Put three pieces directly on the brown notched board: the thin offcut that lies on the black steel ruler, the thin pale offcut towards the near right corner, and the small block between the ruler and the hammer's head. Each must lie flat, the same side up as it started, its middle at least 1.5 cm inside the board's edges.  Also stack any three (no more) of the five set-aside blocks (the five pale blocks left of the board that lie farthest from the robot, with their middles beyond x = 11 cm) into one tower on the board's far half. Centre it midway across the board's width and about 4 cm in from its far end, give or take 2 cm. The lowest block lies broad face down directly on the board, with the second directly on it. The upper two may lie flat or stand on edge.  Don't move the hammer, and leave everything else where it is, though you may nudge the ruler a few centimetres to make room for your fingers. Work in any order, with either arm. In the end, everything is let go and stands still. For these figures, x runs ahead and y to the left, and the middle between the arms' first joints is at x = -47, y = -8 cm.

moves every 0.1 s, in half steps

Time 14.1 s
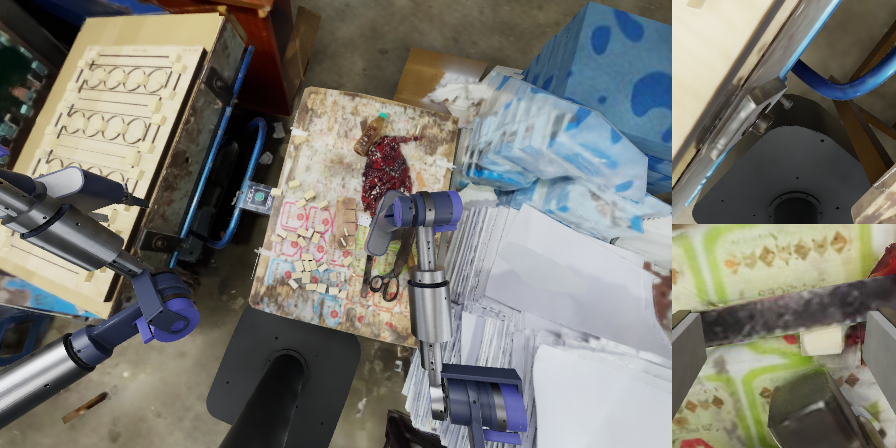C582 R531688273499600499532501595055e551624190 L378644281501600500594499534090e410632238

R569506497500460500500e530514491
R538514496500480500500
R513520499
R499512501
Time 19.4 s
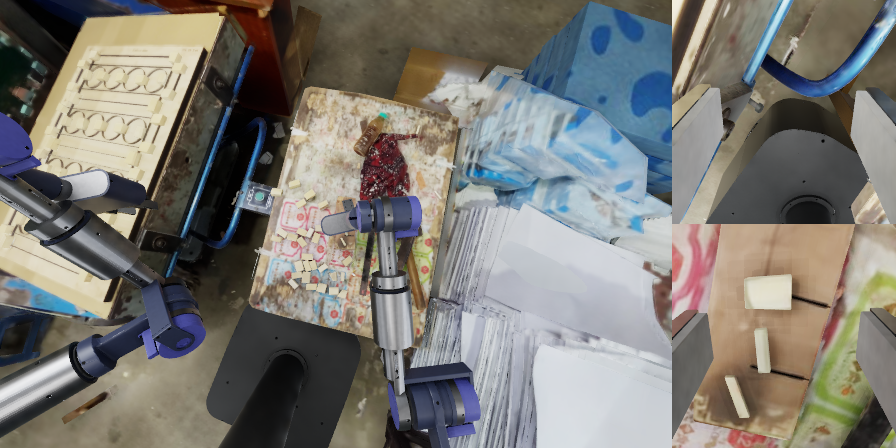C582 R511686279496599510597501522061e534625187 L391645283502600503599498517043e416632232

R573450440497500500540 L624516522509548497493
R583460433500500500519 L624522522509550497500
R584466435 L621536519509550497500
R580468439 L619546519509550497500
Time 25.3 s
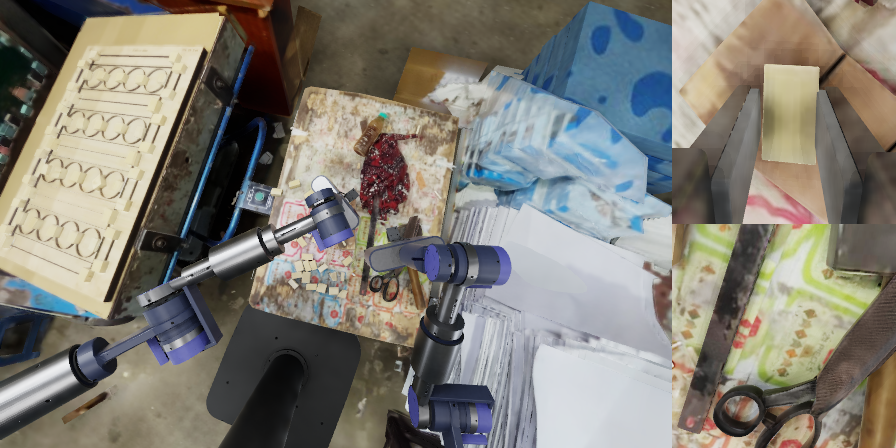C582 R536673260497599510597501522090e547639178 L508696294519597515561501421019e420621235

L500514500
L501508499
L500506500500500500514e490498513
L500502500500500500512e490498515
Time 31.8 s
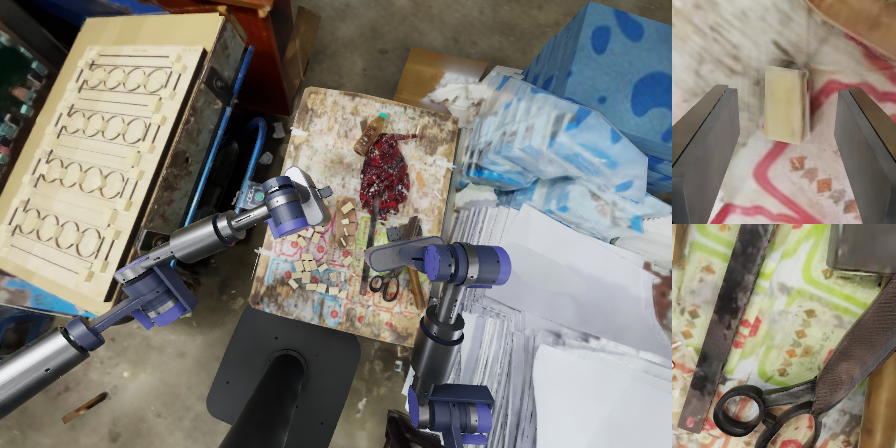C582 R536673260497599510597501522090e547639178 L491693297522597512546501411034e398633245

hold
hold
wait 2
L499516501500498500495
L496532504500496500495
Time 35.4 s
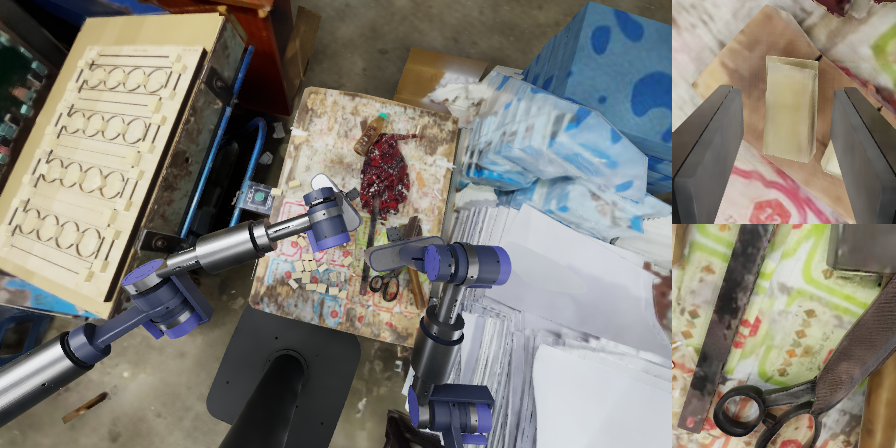C582 R536673260497599510597501522090e547639178 L509686293519597515561500421031e414618243

L480444497500500500540
L460436494500500500540
L439452492500500500540
L425476489500500500521
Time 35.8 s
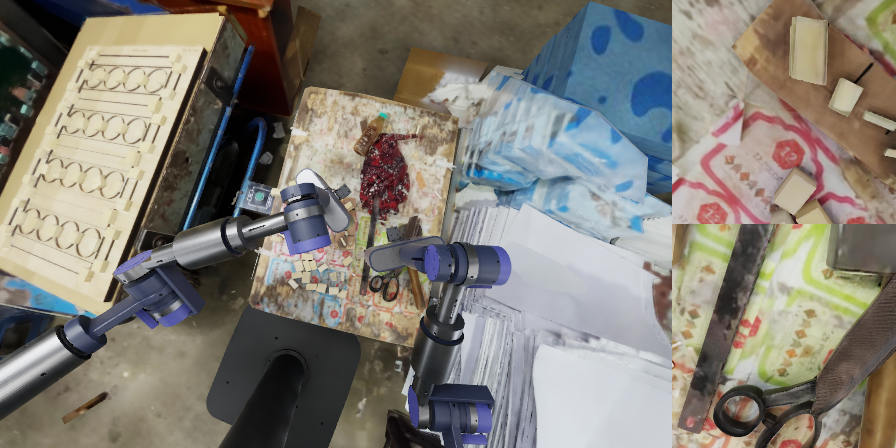C582 R536673260497599510597501522090e547639178 L500675291520597515561500420086e407622247

L436492492499500501507
L455496494e460520516
L479498495e476506512
L492500500
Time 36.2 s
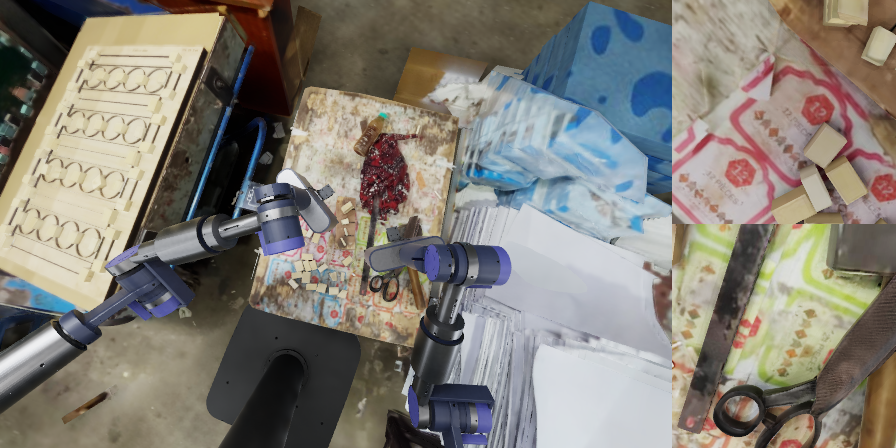C582 R536673260497599510597501522090e547639178 L492673291519597515561500421089e400626250

hold
hold
hold
hold
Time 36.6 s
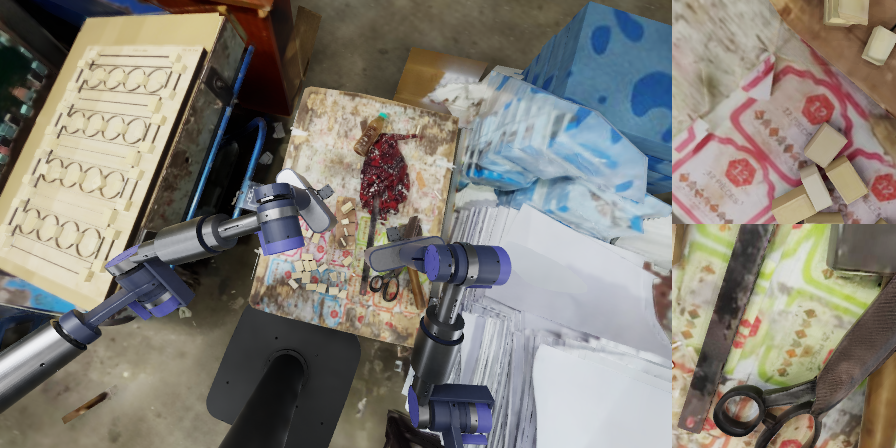C582 R536673260497599510597501522090e547639178 L492673291519597515561500421089e400626250

hold
hold
hold
hold
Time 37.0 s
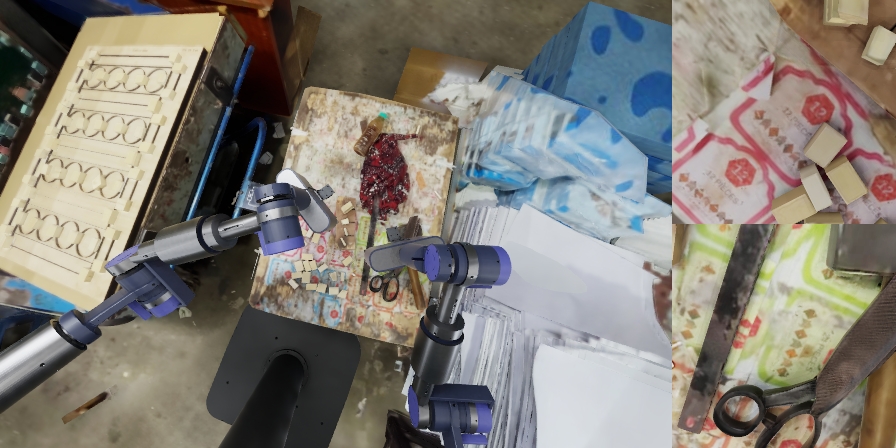C582 R536673260497599510597501522090e547639178 L492673291519597515561500421089e400626250

hold
hold
hold
hold
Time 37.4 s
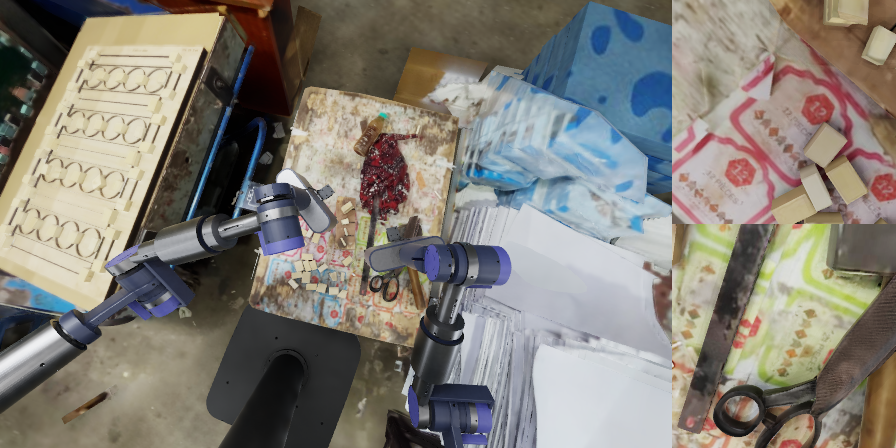C582 R536673260497599510597501522090e547639178 L492673291519597515561500421089e400626250

done
